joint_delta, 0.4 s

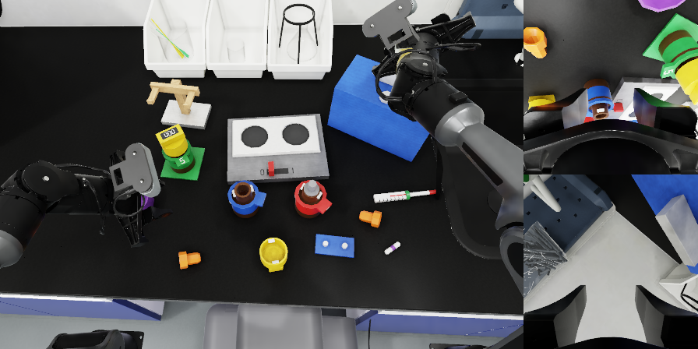R joints 20 105 -84 -76 37 44, 529 -242 252, 89 -31 -34, -1 74 -68, 56. L joints 6 70 -43 -35 54 94, 252 224 127, 35 -44 -83, 91 37 19, 49. Camera -9 4 697, 48 6 -87, 4 -100 -4

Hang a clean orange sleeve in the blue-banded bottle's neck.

R501502495458530512499 L501447628493545539501
